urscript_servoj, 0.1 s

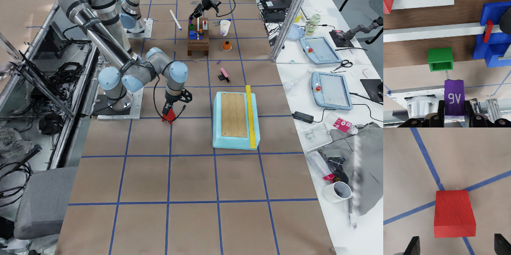R joints 49 -98 128 -107 -94 -20, 310 -495 121, -24 9 -97, -36 -93 0, 88. L joints -91 -118 -79 -120 89 6, 441 230 181, -75 -1 -66, -6 -99 8, 26. Camera 434 -1117 997, 0 49 -87, 100 -1 -1
servoj([0.8508, -1.7147, 2.2278, -1.8592, -1.6473, -0.3431]) # right
rq_move(0) # right
servoj([-1.5856, -2.0680, -1.3792, -2.0929, 1.5530, 0.0986]) # left
rq_move(180) # left

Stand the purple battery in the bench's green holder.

rq_move(1) # right
servoj([-1.5805, -2.1433, -1.3120, -2.1501, 1.5901, 0.0198]) # left
rq_move(254) # left
